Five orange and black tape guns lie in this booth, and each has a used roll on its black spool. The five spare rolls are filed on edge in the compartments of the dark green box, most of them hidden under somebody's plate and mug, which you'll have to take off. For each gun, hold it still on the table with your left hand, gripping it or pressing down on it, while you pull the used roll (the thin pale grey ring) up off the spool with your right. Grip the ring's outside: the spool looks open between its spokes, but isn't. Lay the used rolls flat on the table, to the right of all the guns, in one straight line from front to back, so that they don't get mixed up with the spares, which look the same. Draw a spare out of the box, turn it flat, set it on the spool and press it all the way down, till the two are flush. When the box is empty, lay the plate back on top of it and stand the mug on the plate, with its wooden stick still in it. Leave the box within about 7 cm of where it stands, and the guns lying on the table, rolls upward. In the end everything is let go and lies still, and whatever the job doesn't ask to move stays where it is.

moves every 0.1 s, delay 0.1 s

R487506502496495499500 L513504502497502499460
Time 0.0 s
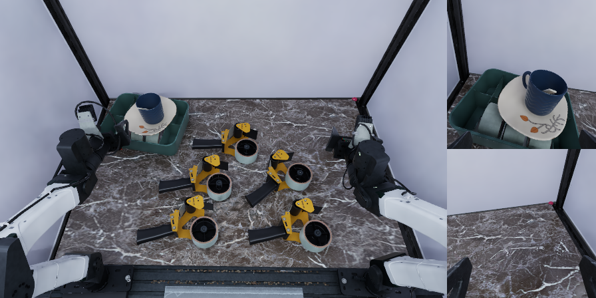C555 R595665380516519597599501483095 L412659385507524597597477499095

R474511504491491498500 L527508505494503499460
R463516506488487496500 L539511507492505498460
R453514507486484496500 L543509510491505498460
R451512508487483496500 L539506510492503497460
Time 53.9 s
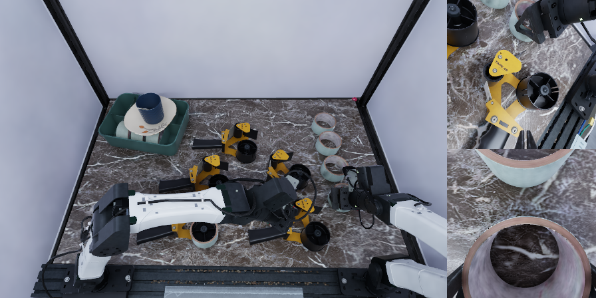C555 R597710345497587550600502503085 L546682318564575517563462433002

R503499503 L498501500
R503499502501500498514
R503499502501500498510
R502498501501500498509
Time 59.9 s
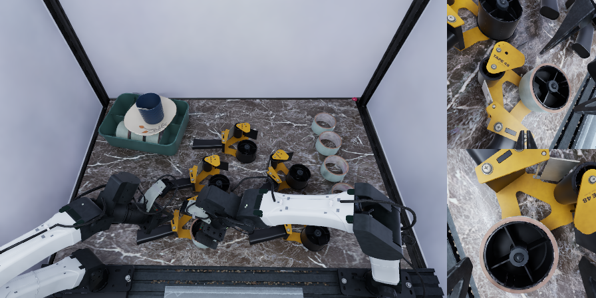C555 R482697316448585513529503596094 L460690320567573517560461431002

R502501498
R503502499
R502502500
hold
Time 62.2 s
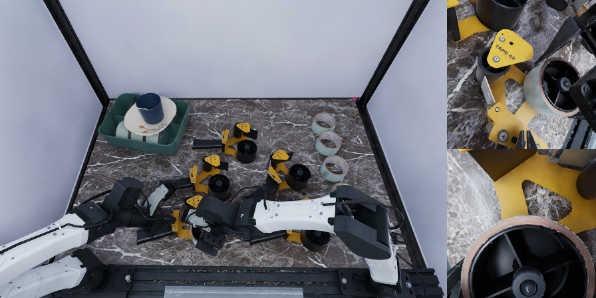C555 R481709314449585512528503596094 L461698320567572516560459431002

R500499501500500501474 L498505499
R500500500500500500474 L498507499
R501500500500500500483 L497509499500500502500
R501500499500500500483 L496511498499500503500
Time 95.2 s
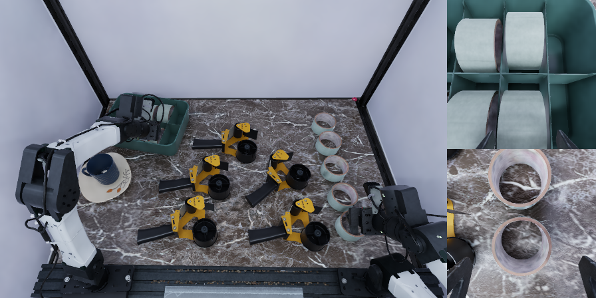C555 R599691321498585552600500504094 L432692405510579560599500483055

L502492506504501499500
L502495505503501499500
L502497504
L501498503
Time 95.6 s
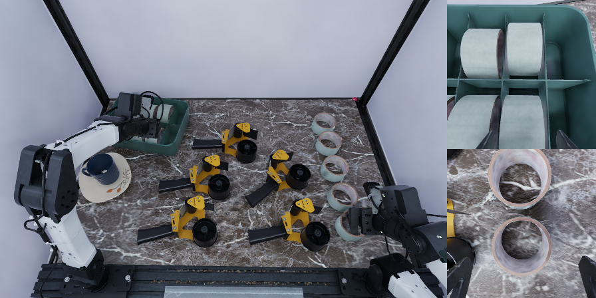C555 R599691321498585552600500504094 L433689406511578562599500483055

L501499502
hold
hold
hold
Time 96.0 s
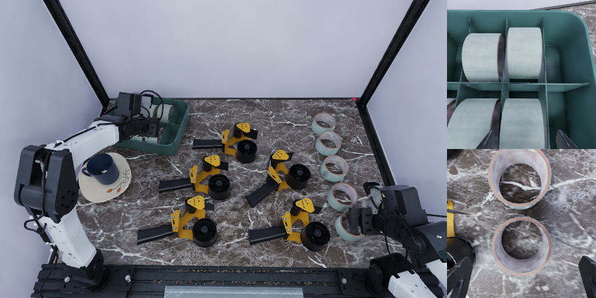C555 R599691321498585552600500504094 L433689407511577563599500483055

hold
L498502500500499501500
L496503500
L496505500
L496507500
L497509499
L497511498
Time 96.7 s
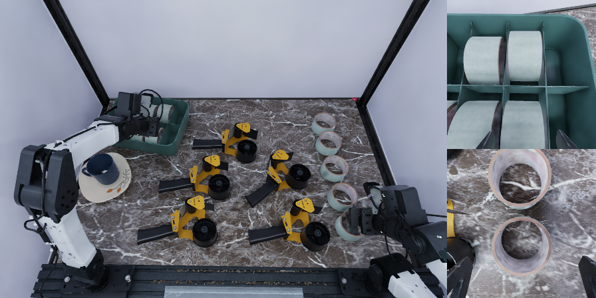C555 R599691321498585552600500504094 L433688407511576564599500483055

L497516497
L497520496
L497524495497499501500
L496527494496499501500
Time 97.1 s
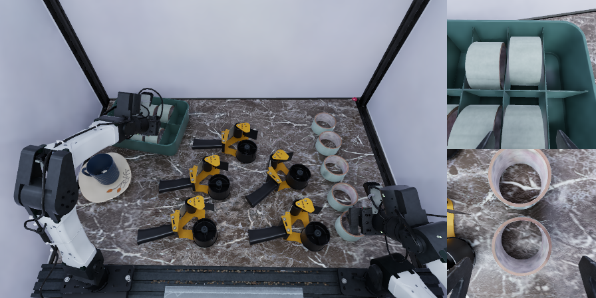C555 R599691321498585552600500504094 L433688408511574566599500483055

L496527494495500501500
L496528494495500501500
L496530494495499501500
L497532493494500502500
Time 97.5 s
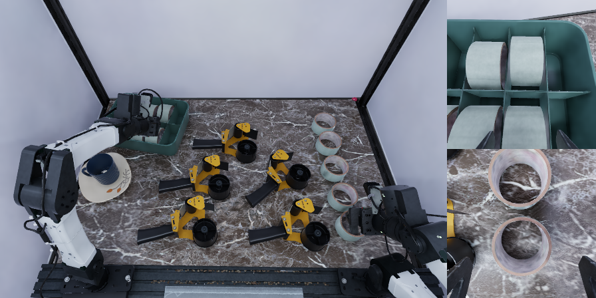C555 R599691321498585552600500504094 L432688409511573567599500484055

L498531493494500502500
L498528493494500502500
L498526493494500501500
L498525492494500501500
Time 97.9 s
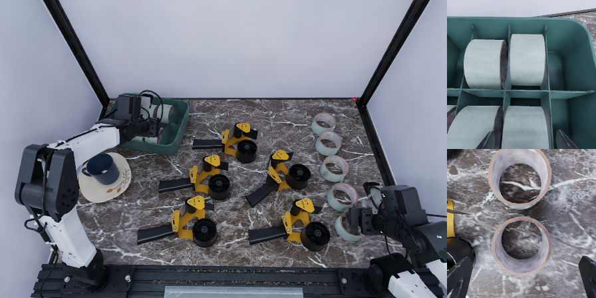C555 R599691321498585552600500504094 L432690409511573567599500484055

L498526492494500502500
L498523492494500501500
L498515495496500501500
L499505498
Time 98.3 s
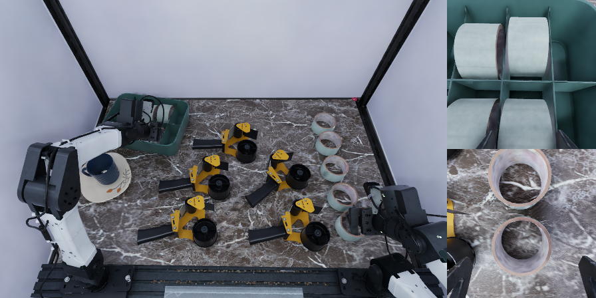C555 R599691321498585552600500504094 L432696407511576564599500484055

L499499500500500500477
L499499500500500500477
L499499500500500500484
L500499500500500500484
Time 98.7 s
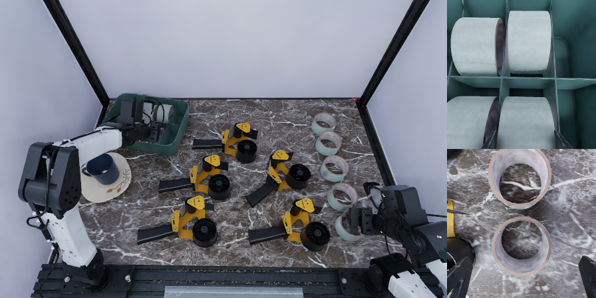C555 R599691321498585552600500504094 L432696407510577563599500484048

L500499500500500500484
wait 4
L500484500
L500469500
L500461500
L500448501
L500439500
L500440499503500500490
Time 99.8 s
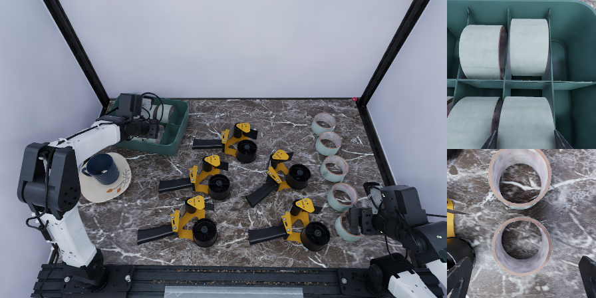C555 R599691321498585552600500504094 L432691407510579561599500484048

L500439498
L500441496
L500447495
R487495504500496500500 L500460495
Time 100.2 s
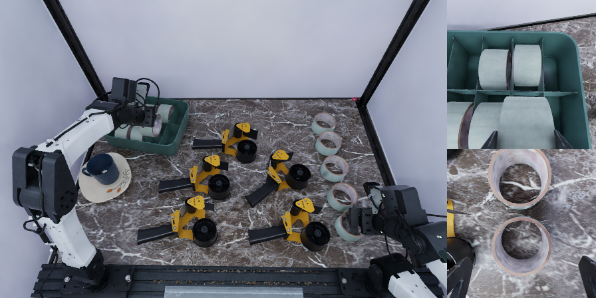C555 R599691321498585552600500504094 L432676408510577563599500484048

R475490508500492500500 L500474493
R464484511500489500500 L512482485500500495490
R462478516502490501500 L524481480500500489490
R462475519504492502500 L535479475500500484490
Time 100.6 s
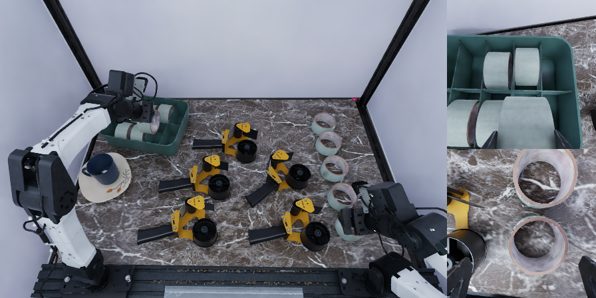C555 R591690321493587548599499516094 L432672407510578561599499484048

R462475519505493502500 L543479470499501480490
R461475519505492502500 L549483468498501477490
R460475519505491502500 L549487469497501475490
R460475519505491502500 L548490470497500472490
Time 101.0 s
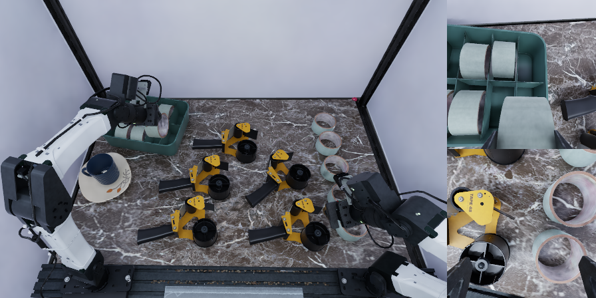C555 R579685325487588547596500528094 L441670399521578559598485484048

R459475518504490502500 L549489473499500470490
R458475517504489502500 L549487475500500468490
R458475516504488502500 L551484477500500467490
R457474515504487503500 L552482479501500466490
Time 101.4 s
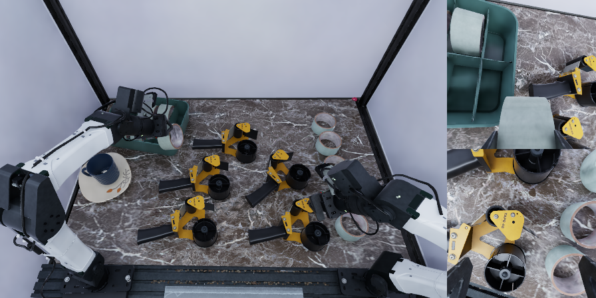C555 R568680330483588545593499537094 L451673389538576553592463488048

R456475514503485502500 L552482479501500466490
R454477513503484502500 L552482478501500465490
R453477511502483502500 L552480478501501465490
R453478510502483502500 L552478479501501464490
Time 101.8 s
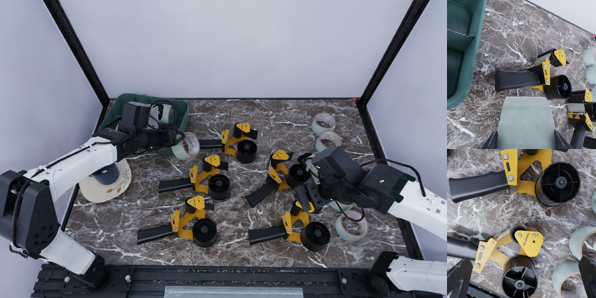C555 R556674335477587543588499548094 L463677381555567551580440492048

R454477510502483502500 L551475480501501464490
R454478509502483502500 L551474479501501464490
R454478508502482502500 L550473479502501464490
R455479507501482501500 L550472478502501464490
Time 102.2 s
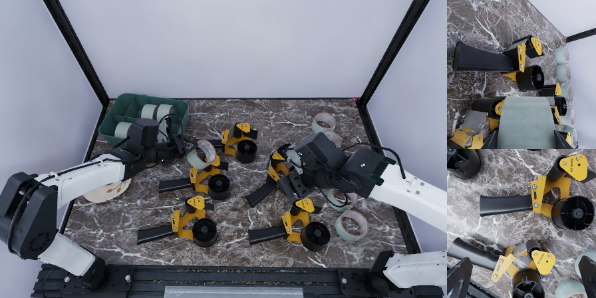C555 R544669340470586541581500559094 L475680374570553548562421497048

R455480506501482500500 L549471478502501464490
R456482505500482500500 L549473479501501465490
R458485505499483499500 L547477479500501467490
R462490506499486499500 L543479480500500470490
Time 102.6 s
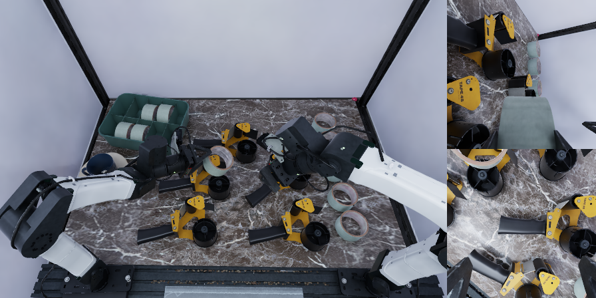C555 R530663345464585538572500570094 L488679366582534547539408500048

R467494505499488499500 L536476483502498473490
R472498503499490499500 L530474487503498476490
R481499498499492499500 L519474493503497481490
R484499498499494499500 L515476495503498484490
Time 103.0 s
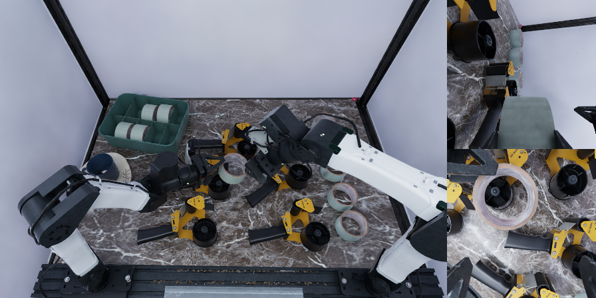C555 R521662350461586534566500575094 L498680359587520545521402503048

R486499498500495499500 L513479494502498487490
R485498500500496500500 L514484492502499488490
R486500500500496500500 L514488490501500490490
R487500499500496500500 L513489491501500490490
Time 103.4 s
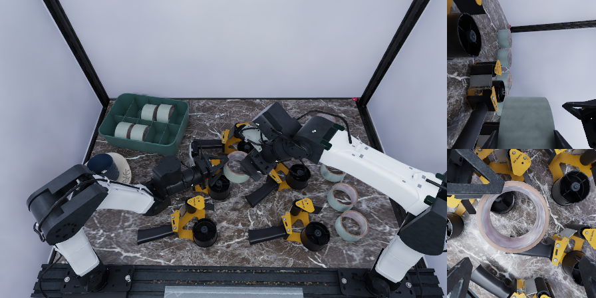C555 R518662351461586533565500576094 L501677358588512546513401502048

R487498499500496500500 L511489492501499490490
R486497500500497500500 L511488492501499490490
R487497499500497500500 L511489492501500491490
R490498497500497500500 L508488493501500492490
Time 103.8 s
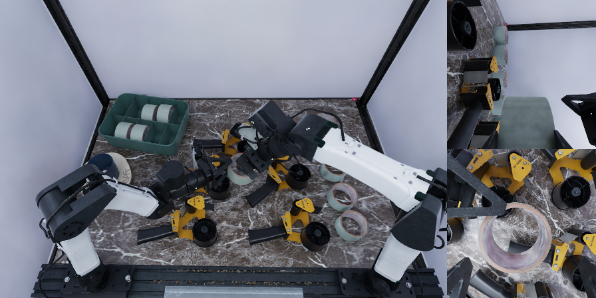C555 R516663353461586533565500576094 L504677357588509547508400503048

R493499494500497500500 L506488495502500494490
R494498493500497500500 L504488496502500494490
R495498493500497500500 L504489496502500495490
R495498494500497500500 L504489496502500495490
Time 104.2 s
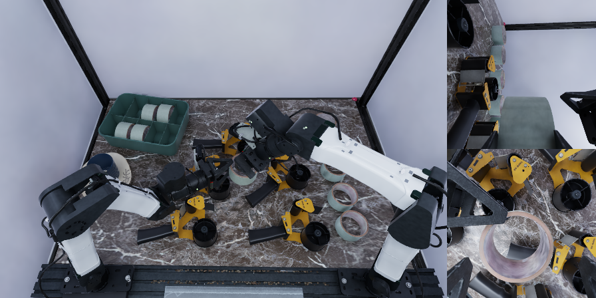C555 R515663354461586533565500576094 L505677356588507547506400503048

R495498494500497500500 L504490495501500495490
R496498494 L504491496501500496490
R497498496 L502495497
R498498498 L501498499
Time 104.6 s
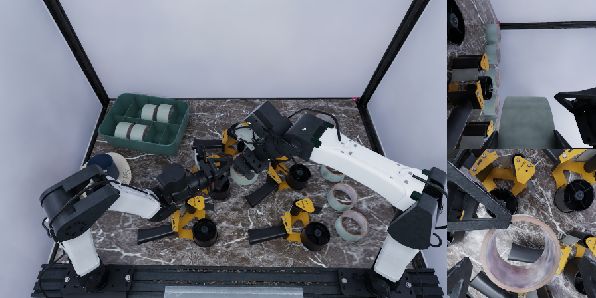C555 R514663352460586533563500578094 L506675355588503547503400502048

hold
hold
hold
hold
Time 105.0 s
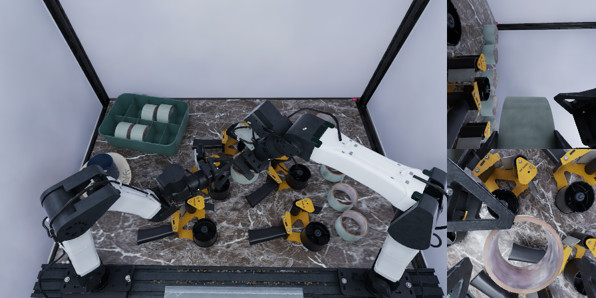C555 R513662352460586532562500578094 L506674355588502547501400502048

hold
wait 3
R499504499501500501500
R499508498502499503500
R499515498502499503500
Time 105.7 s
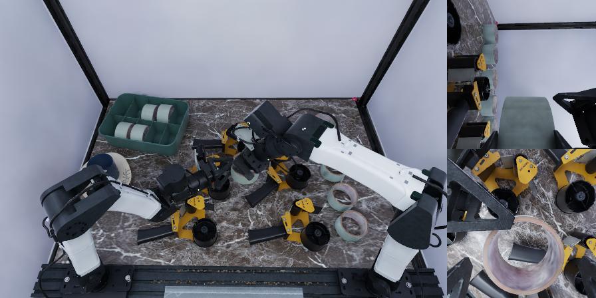C555 R513663352460586532562500578094 L506674355588502547501400502048

R499517499502500503500
R498507501504500504500
R496495503505500506500
R498494502505500506500
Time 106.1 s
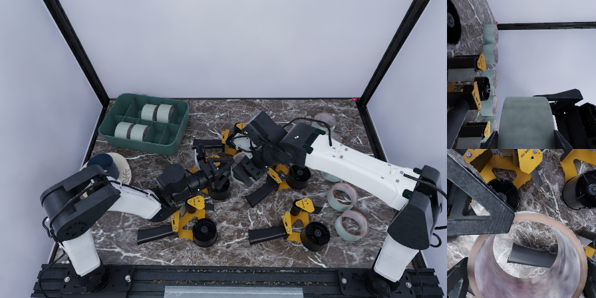C555 R513672351462587530562500579094 L506674355588502547501400502048

R499495502504500505500
R500497501504500504500
R500498501503500504500
R500499501503500504500
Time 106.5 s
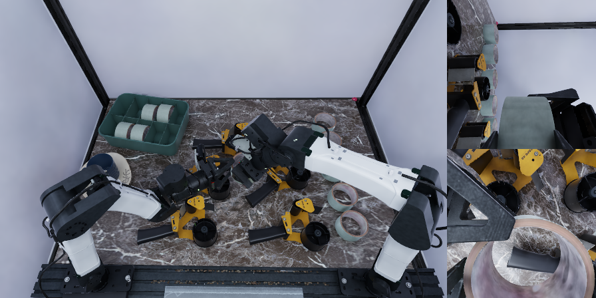C555 R513673352461587531562500579094 L506674355588502547501400502048

R501499500503500504500
R501496500503500504500
R501493501503500504500
R501489501504500504500
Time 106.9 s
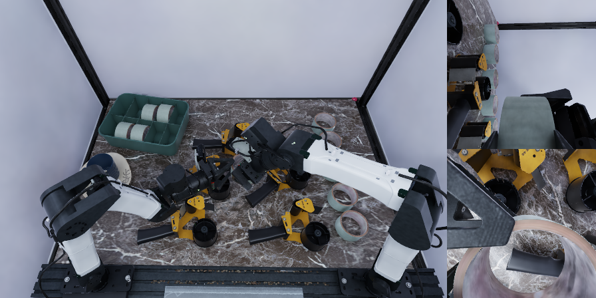C555 R513676352461587531562500579094 L506674355588503547502400502048

R501489501504500504500
R502489500503501504500
R502490500503501503500
R502490500503501503500
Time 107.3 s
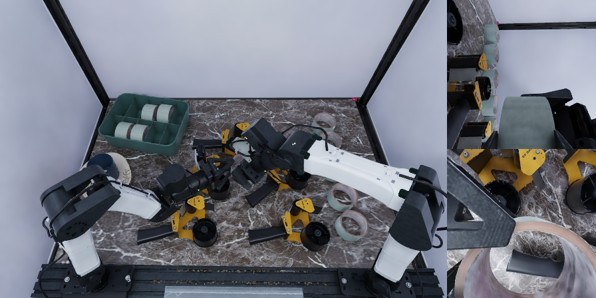C555 R513676352460586531561500579094 L506674355588503547502400502048

R500493501502501502500
R500498501501500501474
R500502501500500500474
R500503500499500500482
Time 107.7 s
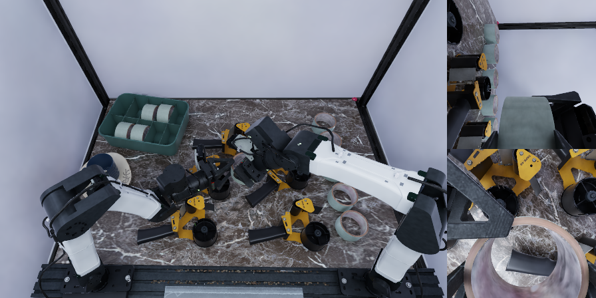C555 R513673352458584534562499579087 L506674355588503547502400502048

R500503500499500500482
R500503500499500500482
R500503500
R500502500
R500502500
R500502500
R500502500
R500502500
R500502500
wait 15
L500498501501500500521
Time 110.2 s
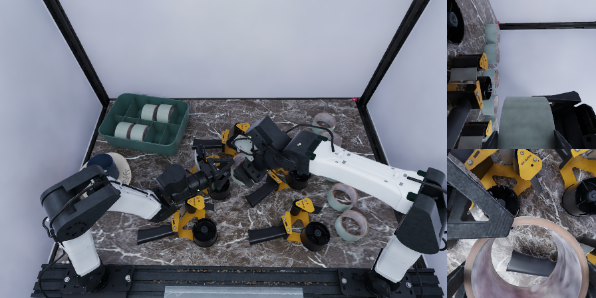C555 R513673352457584534562500579087 L506675355588503547502400503048

L500498501501500500521
L498498500501500500518
R502499502 L496499499
R502498502 L483499492
